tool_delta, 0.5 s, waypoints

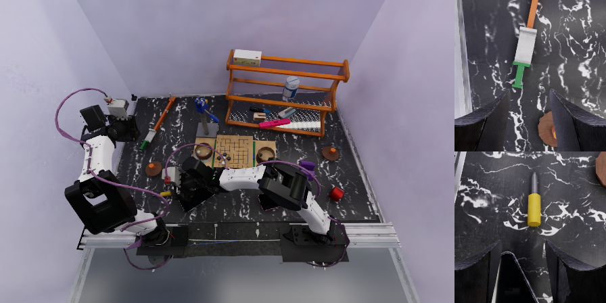R -241 794 278, -88 46 -9, -10 1 99, 48. L -418 672 499, 6 62 78, 100 0 -8, 42. Camera 845, -3 86 51, 100 4 0

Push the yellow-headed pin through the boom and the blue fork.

R513511503496505500501 L500500500500500500501
